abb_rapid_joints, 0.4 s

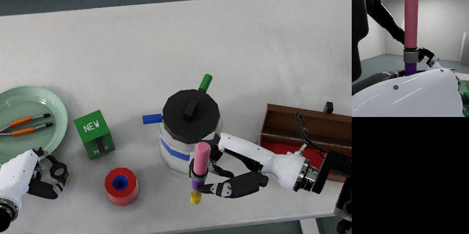R joints 34 -33 28 97 -60 2 10, 313 15 230, -37 92 8, 93 37 2, 16, tips -26 120 184, -32 163 205, -38 125 157, -59 130 148, -79 136 140. L joints -16 36 -40 -79 86 13 16, 426 275 32, 25 -65 -72, 94 35 0, 34, tips 10 112 196, 11 180 203, 23 127 151, 45 133 145, 66 138 140. Camera 82 64 888, 47 -4 -88, -8 -100 0
T_ROB_R: MoveAbsJ [34.2,-32.7,28.3,96.8,-60.1,2.3,10.5], vmax, fine, tool0;
T_ROB_R: g_MoveTo 16.4;
T_ROB_R: Set_thumb [-26.1,119.6,184.2];
T_ROB_R: Set_index [-32.4,162.7,205.3];
T_ROB_R: Set_middle [-38.3,124.9,157.1];
T_ROB_R: Set_ring [-58.6,130.4,148.4];
T_ROB_R: Set_little [-79.0,136.5,140.3];
T_ROB_L: MoveAbsJ [-15.8,36.4,-40.3,-79.4,86.1,13.4,15.6], vmax, fine, tool0;
T_ROB_L: g_MoveTo 34.2;
T_ROB_L: Set_thumb [9.6,112.0,196.4];
T_ROB_L: Set_index [11.4,180.5,203.0];
T_ROB_L: Set_middle [22.9,127.1,150.6];
T_ROB_L: Set_ring [44.5,132.9,145.4];
T_ROB_L: Set_little [65.9,137.7,140.3];

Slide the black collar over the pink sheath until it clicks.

T_ROB_R: g_MoveTo 0.3;
T_ROB_R: Set_thumb [-26.1,119.0,184.5];
T_ROB_R: Set_index [-32.4,162.8,205.3];
T_ROB_L: MoveAbsJ [-15.8,37.7,-40.7,-81.3,85.5,12.8,16.7], vmax, fine, tool0;
T_ROB_L: g_MoveTo 10.3;
